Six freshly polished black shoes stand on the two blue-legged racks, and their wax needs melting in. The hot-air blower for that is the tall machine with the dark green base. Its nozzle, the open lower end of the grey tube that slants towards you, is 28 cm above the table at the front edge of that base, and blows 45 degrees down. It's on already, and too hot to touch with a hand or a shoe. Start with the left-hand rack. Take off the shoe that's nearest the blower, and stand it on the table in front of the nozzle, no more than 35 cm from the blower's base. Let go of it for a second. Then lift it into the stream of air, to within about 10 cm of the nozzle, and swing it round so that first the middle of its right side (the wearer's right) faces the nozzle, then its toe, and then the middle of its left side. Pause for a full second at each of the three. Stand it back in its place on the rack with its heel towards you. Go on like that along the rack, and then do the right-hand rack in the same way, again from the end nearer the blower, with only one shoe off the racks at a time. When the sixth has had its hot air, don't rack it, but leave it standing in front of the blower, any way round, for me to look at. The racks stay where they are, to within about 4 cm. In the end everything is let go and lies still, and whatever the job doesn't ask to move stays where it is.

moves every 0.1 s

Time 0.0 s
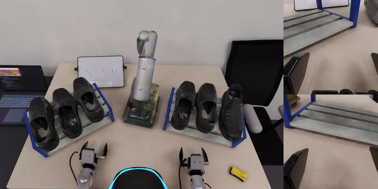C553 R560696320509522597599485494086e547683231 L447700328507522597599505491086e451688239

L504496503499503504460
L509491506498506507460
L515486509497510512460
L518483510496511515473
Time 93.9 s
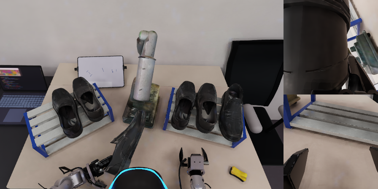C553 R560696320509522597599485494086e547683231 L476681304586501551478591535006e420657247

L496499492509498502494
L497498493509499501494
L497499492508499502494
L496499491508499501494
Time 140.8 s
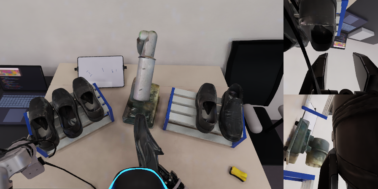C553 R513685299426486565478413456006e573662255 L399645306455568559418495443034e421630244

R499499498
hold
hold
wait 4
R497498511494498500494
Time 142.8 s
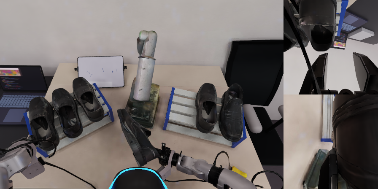C553 R503673310410524535482404521006e575640267 L399645306455568559418495443034e421630244

R503471511476496504494
R506470511478497505494
R508469511480497505494
R510472512483498506494
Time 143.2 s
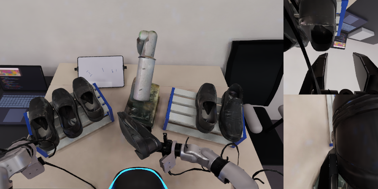C553 R505668312408532524480412542006e574637269 L399645306455568559418495443034e421630244

R512472513485499506494
R508478511491500506494
R504482508497500506494
R501485505501500505494
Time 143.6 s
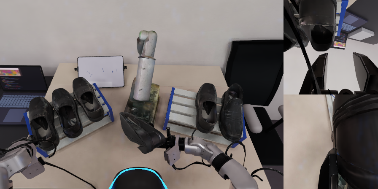C553 R508665314408534518480418554006e573636270 L399645306455568559418495443034e421630244

R500486504502501505494
R500486505501501504494
R500486506501501504494
R500488505502501503494
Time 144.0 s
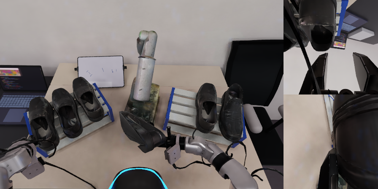C553 R508663315407532518482418555006e573636270 L399645306455568559418495443034e421630244

R500492503502501502494
R500496501
R499498501
hold
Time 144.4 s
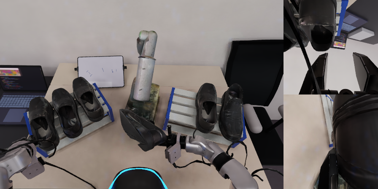C553 R508662316407531519484417554006e573635269 L399645306455568559418495443034e421630244

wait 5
R507493496502498496494
R514487493505497491494
R524484491507496484494
R528485490507497481494
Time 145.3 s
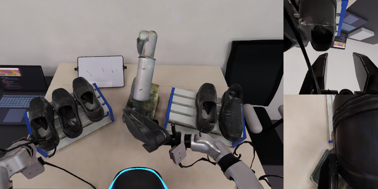C553 R513657314411541519472416547006e574631266 L399645306455568559418495443034e421630244

R532487490506498479494
R534487492506500479494
R534488491506500479494
R535487491507501479494
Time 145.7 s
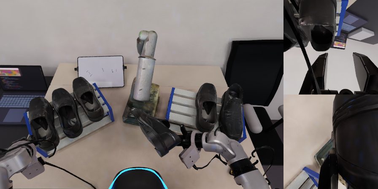C553 R524651310423560522450422538006e574626259 L399645306455568559418495443034e421630244

R535487490507502478494
R535487490506502478494
R535487489506503478494
R535488489506503478494
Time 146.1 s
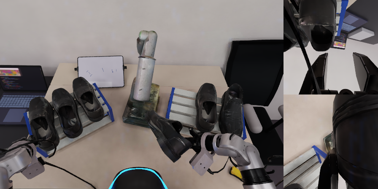C553 R533647306439574527433433531006e574623253 L399645306455568559418495443034e421630244

R536489493506505478494
R535491496506506479494
R533495508507508480494
R532499517508509479494
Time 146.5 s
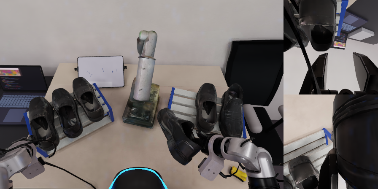C553 R544642305461584538417450525006e574622250 L399645306455568559418495443034e421630244

R528506531508510479494
R525509539508511480494
R520509533505510485494
R519509534506510485494
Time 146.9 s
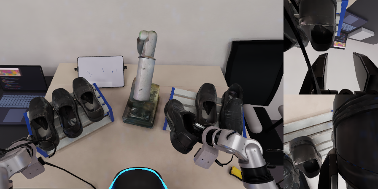C553 R548644316480585548410465525006e574623258 L399645306455568559418495443034e421630244

R518510537507510484494
R516509534506509486494
R517509535507511484494
R517509538508511483494
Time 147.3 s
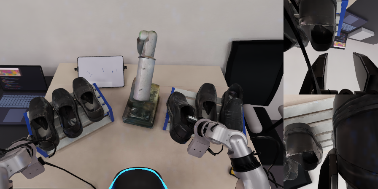C553 R548647325492584554407475525006e573625264 L399645306455568559418495443034e421630244

R515508533507510485494
R518509533507511483494
R521509537509513481494
R518507529507511485494
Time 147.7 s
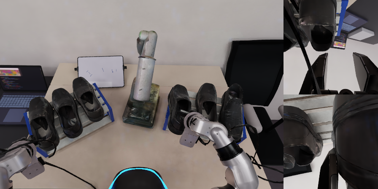C553 R548652337508580560405489528006e570627274 L399645306455568559418495443034e421630244

R522505527508512484494
R522505527508512483494
R517505523507510486494
R520507515506510489494
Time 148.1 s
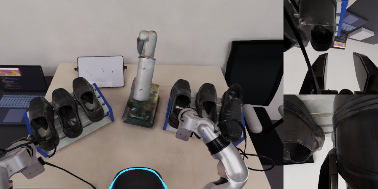C553 R549655345522573564405500532006e566630280 L399645306455568559418495443034e421630244

R519510509505509492494
R515512508505507493494
R512504506505505494494
R510502505504505495494
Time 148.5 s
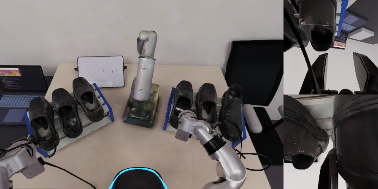C553 R552661347528571565407504536006e566633281 L399645306455568559418495443034e421630244

R510502503504505496494
R510504502503505496494
R511503502503504496494
R511503503503504496494
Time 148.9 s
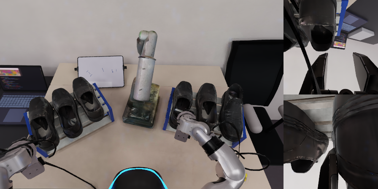C553 R552663347529570565407504537006e566634281 L399645306455568559418495443034e421630244

R511505502503504497494
R511505501502504497494
R510504500501504496494
R510503500501504496494
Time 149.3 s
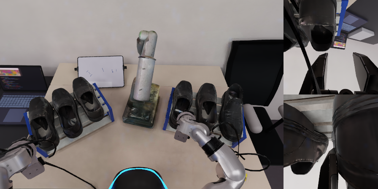C553 R552664348529569566407503537006e567634280 L399645306455568559418495443034e421630244

R510503500501504496494
R510502500500504496494
R510502500500504496494
R510502500500504497494
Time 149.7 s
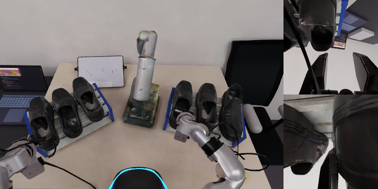C553 R552664348529569566407504537006e567634280 L399645306455568559418495443034e421630244

R510501500500504497494
R508500500501503498494
R507500500500503498494
R506500499
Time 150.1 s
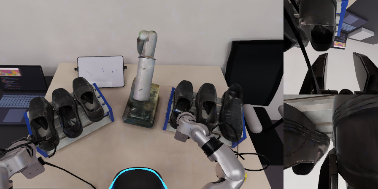C553 R553664348531568566408504538006e567635281 L399645306455568559418495443034e421630244

R506500499
R505494498500502499520
R504489498500501499520
R501479495499500500515
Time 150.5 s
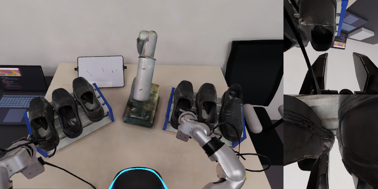C553 R555662348535567566409507541024e567633280 L399645306455568559418495443034e421630244

R496472492
R505469483499496502500
R514471476499495502500
R523482476499492502500
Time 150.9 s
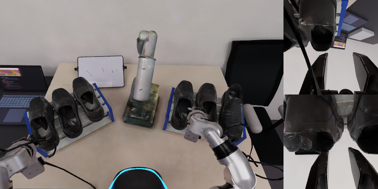C553 R562651342535567566409507541025e570628274 L399645306455568559418495443034e421630244

R521493482498490502500
R519500487498491501500
R517502492499492501500
R517503495500494501500
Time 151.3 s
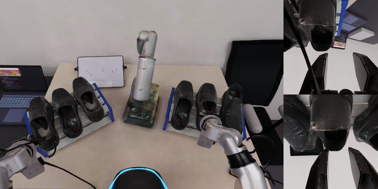C553 R570650337528568567406506533025e573626266 L399645306455568559418495443034e421630244

R517503497500495501500
R512502498500495501500
R510502498499496500500
R508502498
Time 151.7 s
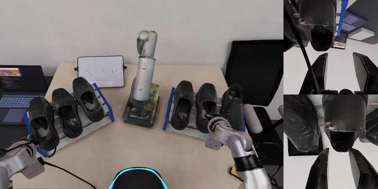C553 R575651336525568568405506530025e574626262 L399645306455568559418495443034e421630244

R507503499
R507503499500498501500
R507503499
R507503498499498501500
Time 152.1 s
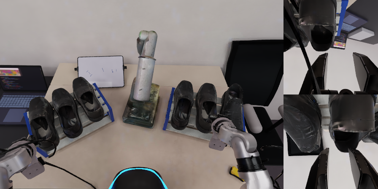C553 R578651336524568569404506528025e574625261 L399645306455568559418495443034e421630244

R504503499
R502503499
R499502499
R498502500
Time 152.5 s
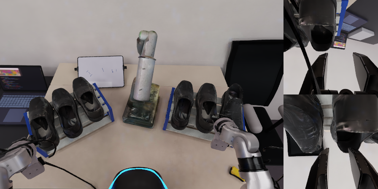C553 R579651336524569569404506528025e574625261 L399645306455568559418495443034e421630244

R498502500
R498502500
R498502500
R498502500
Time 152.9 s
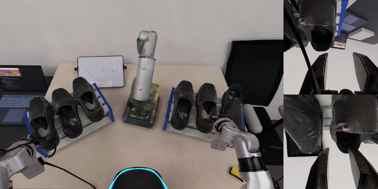C553 R579651336523569569404505527025e574625261 L399645306455568559418495443034e421630244

hold
hold
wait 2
R502511507
R504519512500499500500
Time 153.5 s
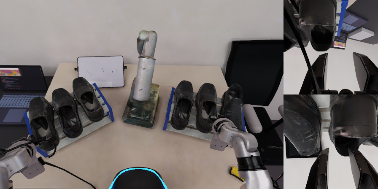C553 R578654337522570568404505526025e574626262 L399645306455568559418495443034e421630244

R505517511
R508512510
R507511510
R506512510
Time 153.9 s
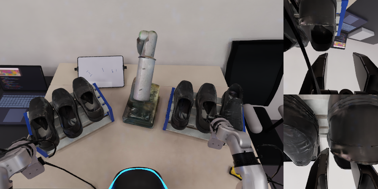C553 R579660341521570568403505525025e574628265 L399645306455568559418495443034e421630244

R507508508
R505507506
R505507504
R505507504
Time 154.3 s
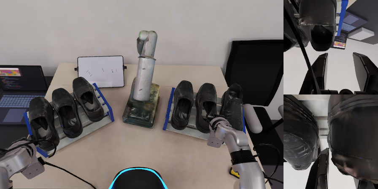C553 R580662343522569569404504526025e573629267 L399645306455568559418495443034e421630244

R504507504
R504508504
R504507502
R503505500499500499475
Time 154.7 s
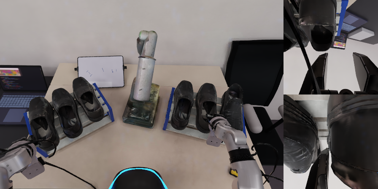C553 R581664345522568570404504526019e573630268 L399645306455568559418495443034e421630244

R503504499499500499475
R501504498499500500487
R499503499499499500493
R499503499499500500493
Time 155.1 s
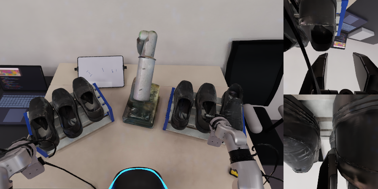C553 R582664345523568570404505527007e573630268 L399645306455568559418495443034e421630244

R499503499499500500493
R499503499
R499503499
R500503499
R500503499
R500503499
R500503499
R500503499
R500503499
R500487498500499499493
R499471497
R497452490504498496493
R497437487510499493493
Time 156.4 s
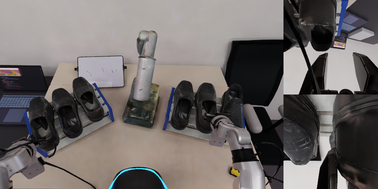C553 R580660343522570568403508524007e573628267 L399645306455568559418495443034e421630244

R490433478512497492493
R478439472510494493493
R466448466507491494493
R463454463506490494493
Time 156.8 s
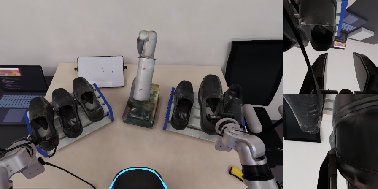C553 R575638331526560576403517520007e574623257 L399645306455568559418495443034e421630244

R461467467504488495493
R464477470502488495493
R467484473501489495493
R477487482502493497493
